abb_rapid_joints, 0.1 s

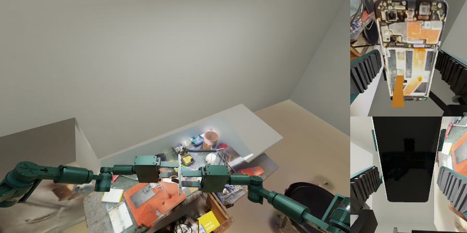R joints -78 75 61 -54 131 65 -35, 391 -39 235, 0 100 3, -1 3 -100, 76. L joints 37 74 29 -47 -47 -59 -112, 431 0 235, 0 -100 -1, 1 -1 100, 74. Torso joints 61. Base. Camera 59 -1 892, 74 0 -68, 0 -100 0
T_ROB_R: MoveAbsJ [-78.2,75.3,60.9,-53.7,130.9,65.5,-35.2], vmax, fine, tool0;
T_ROB_R: g_MoveTo 76.4;
T_ROB_L: MoveAbsJ [37.1,74.0,29.2,-46.9,-47.1,-58.7,-112.5], vmax, fine, tool0;
T_ROB_L: g_MoveTo 73.9;
Set_torso [61.0];
Set_base [0.0,0.0,0.0];

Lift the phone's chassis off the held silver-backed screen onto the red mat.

T_ROB_R: g_MoveTo 68.7;
T_ROB_L: g_MoveTo 63.1;
